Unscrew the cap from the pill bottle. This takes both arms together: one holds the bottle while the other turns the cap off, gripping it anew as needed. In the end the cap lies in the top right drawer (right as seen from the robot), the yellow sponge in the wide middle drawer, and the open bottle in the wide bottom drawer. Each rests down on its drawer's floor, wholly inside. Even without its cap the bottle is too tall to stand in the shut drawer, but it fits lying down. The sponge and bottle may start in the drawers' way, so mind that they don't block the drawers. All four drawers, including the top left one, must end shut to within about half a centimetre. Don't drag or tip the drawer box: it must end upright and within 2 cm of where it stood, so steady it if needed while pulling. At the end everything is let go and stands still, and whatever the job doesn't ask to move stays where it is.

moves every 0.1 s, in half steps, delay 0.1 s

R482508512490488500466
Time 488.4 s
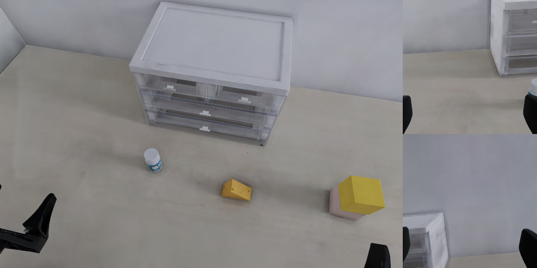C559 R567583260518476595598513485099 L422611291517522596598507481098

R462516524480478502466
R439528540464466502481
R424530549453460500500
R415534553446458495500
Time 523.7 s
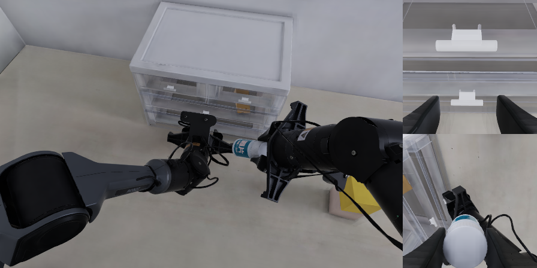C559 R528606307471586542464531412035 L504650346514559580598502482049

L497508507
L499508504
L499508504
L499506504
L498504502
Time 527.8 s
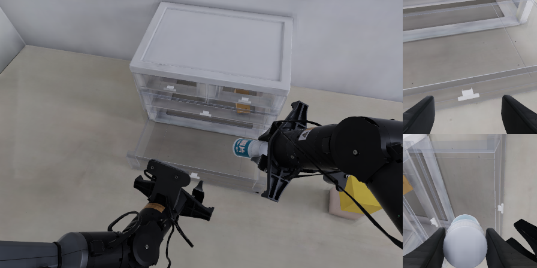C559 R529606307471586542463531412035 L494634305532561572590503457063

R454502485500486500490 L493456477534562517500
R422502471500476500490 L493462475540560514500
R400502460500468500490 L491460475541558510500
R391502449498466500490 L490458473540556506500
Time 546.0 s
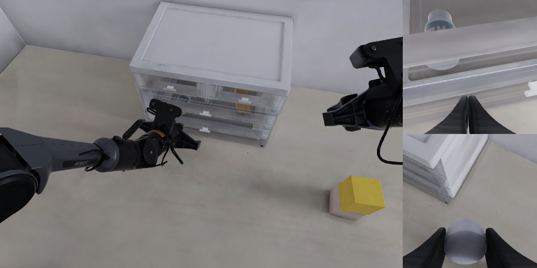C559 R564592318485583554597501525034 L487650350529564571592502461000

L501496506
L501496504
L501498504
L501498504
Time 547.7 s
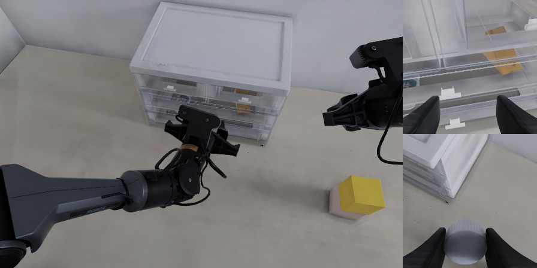C559 R564592318485583554597501525034 L510624339527539588594507468049

L583432495514478489500
L570452514508480490500
L544484534503488495500
L522508544500494500500
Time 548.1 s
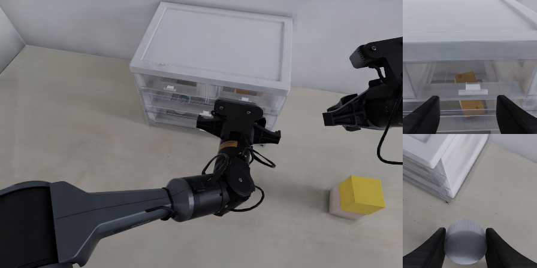C559 R564592318485583554597501525034 L525612340519529594598502480049

L507514531
L502512518
L503506503
L506502499
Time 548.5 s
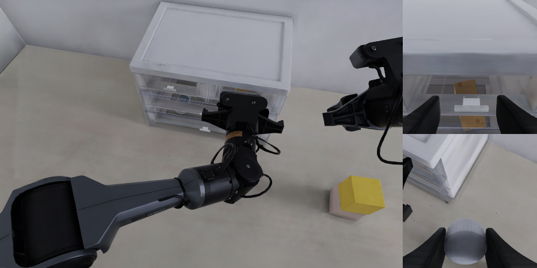C559 R564592318485583554597501525034 L525614345516529594598502483049

L507502496
L507502496
L505502497
L504502499
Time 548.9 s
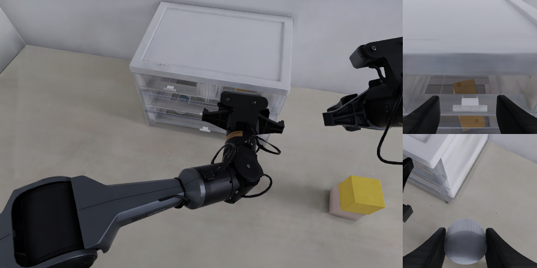C559 R564592318485583554597501525034 L526614345516530594598502482049

hold
hold
hold
hold
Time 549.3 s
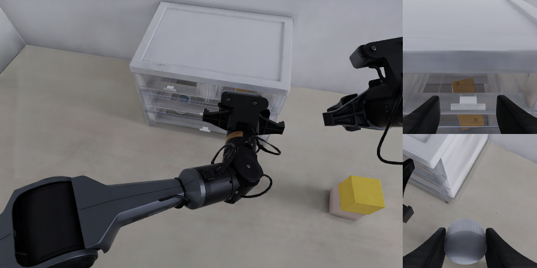C559 R564592318485583554597501525034 L526614345517530594598502482049

hold
L500498500500500502472
L500500500500500502472
L500498500502500500485
L500500500500500500494
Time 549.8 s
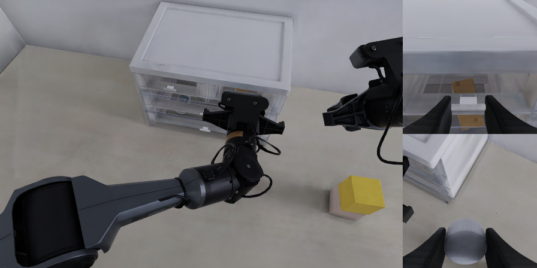C559 R564592318485583554597501525034 L526614345517530594598502482028

L500500500500500500494
L500500500500500500494
L497500484500500500504
L493500469
L488502441
L483502418
R477500507500496500490 L479502402
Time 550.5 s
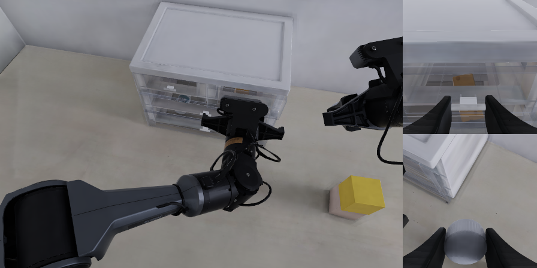C559 R564592318485583554597501525034 L525614340517530594598502481028

R452502516500494500490 L477500392
R420506527500488500490 L478500394
R395508535498484500490 L479500400
R385508539498484500490 L483498420
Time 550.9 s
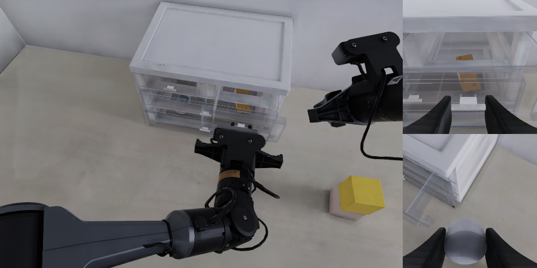C559 R556593321483583553596501529034 L522614324517529594598502481029

R382508539498486500490 L486498433
R381510537500486500490 L491498457
R381510537500488500490 L495496475
R407534532496496499490 L497496484
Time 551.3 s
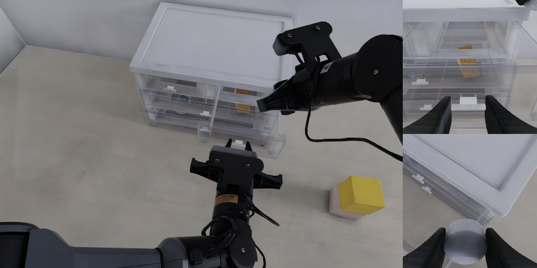C559 R536594328478583551592501538034 L520614316517529594598503482029

R430556529491504496490 L498496488
R462578522487510495490 L498496488
R482586520484514493490 L498496488
R492574512491510494490 L498496490
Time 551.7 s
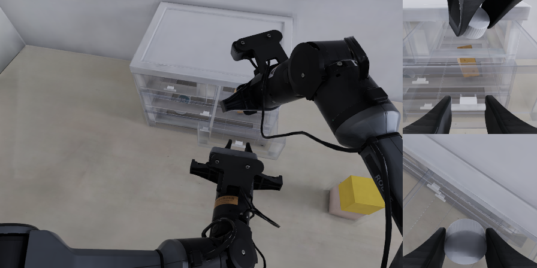C559 R525604333481586547593501537034 L520614315517529594598503482029

R495560505495506497490 L499498494
R496534499 L498498498
R495520497 L498496500
R495510495 L500498500
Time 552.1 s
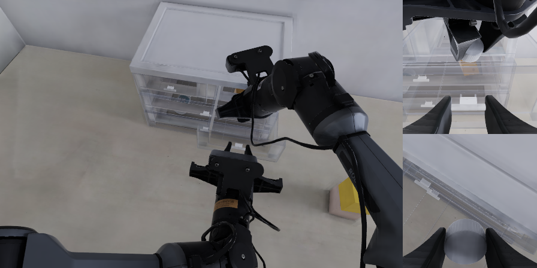C559 R525613334484588545594500534034 L520614314517529594598503482029

R495508495
R494508493
R496508493
R497508495
R499504496
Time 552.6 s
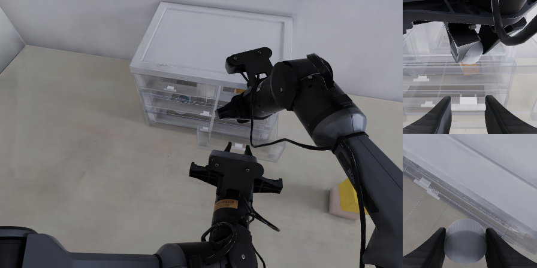C559 R525613334484588545594500533034 L520614314517529594598503482029

hold
hold
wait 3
R500498500500500500514
R500498500500500500514
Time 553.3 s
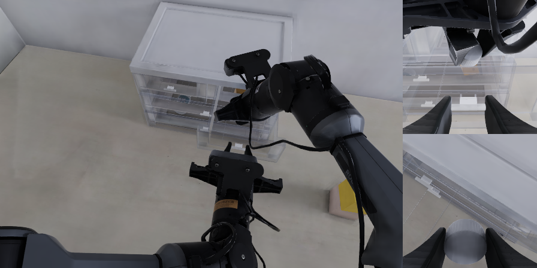C559 R524614334484588544594500534035 L520614314517529594598503482029

R500498500500500500512
hold
hold
hold
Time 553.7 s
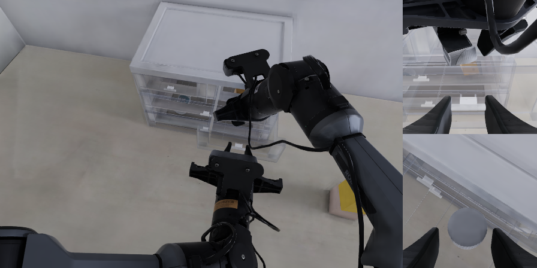C559 R524614334484588544594500534047 L520614314517529594598503482029

hold
R503474497502498502500
R505448493507494503500
R510412488513490505500
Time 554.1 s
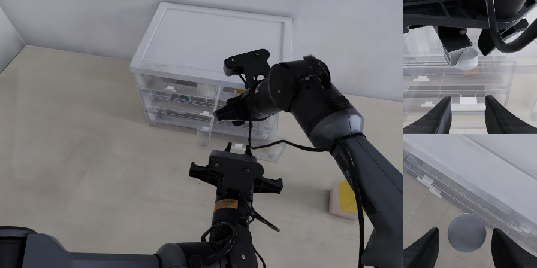C559 R525613333484588544594500534047 L520614314517529594598503482029

R511382483518486508500
R539398471514490507500 L502498518
R571428460509498504500 L505498536
R596462453503506503500 L513498563
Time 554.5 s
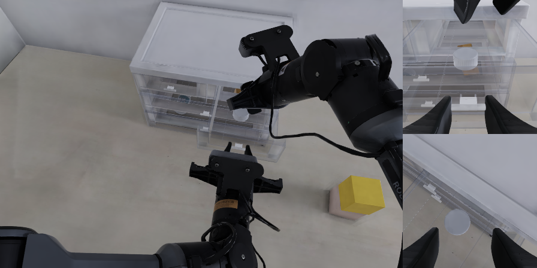C559 R530597331480584551593499538047 L520614315517530594598503482029

R608486449498510502500 L519498588
R606494449498512502500 L522498606
R604494451498514502500 L524498615
R584492460501512504500 L522498606
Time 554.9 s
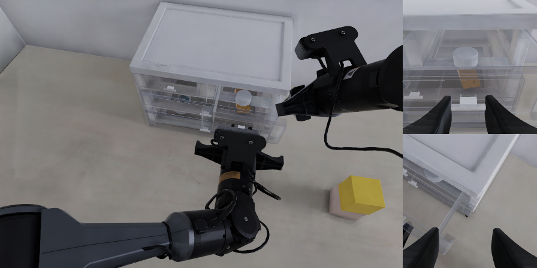C559 R549593323484583553595499530047 L523614327517531594598502482029

R567494467501510504500 L520498594
R532496479 L515500570
R508498488 L512500555
R492500493 L507502533
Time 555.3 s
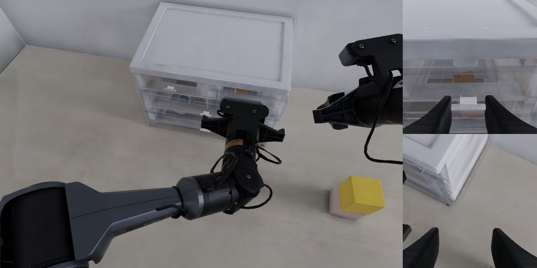C559 R561592319487583555597499523047 L526614341517531594598503482029

R491502496 L504502520
R491502496 L502502512
R491500496 L502502510
R493500495 L502502510
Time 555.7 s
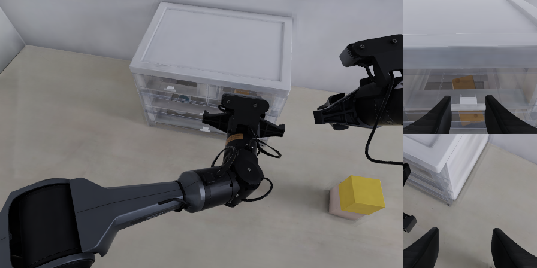C559 R561592319487583555597500524047 L526614343517531594598503482029

R495500497 L502502510
L502502508
L501502506
L501502504
